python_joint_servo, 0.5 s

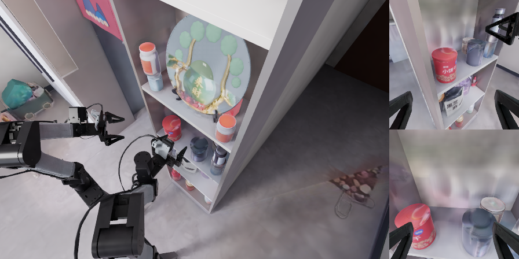R joints 45 100 33 56 36 9, 371 6 211, 98 13 -15, 13 -99 -5, 97. L joints 45 80 24 0 77 55, 274 259 185, 77 -60 -19, -61 -79 1, 98. Camera 138 -305 921, 40 35 -85, 66 -75 0
right.servo_j([0.784, 1.748, 0.579, 0.982, 0.636, 0.156])
right.gripper.move(0.097)
left.servo_j([0.778, 1.396, 0.414, 0.000, 1.341, 0.958])
left.gripper.move(0.098)

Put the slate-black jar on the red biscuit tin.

right.servo_j([0.716, 2.040, 0.471, 1.285, 0.616, 0.170])
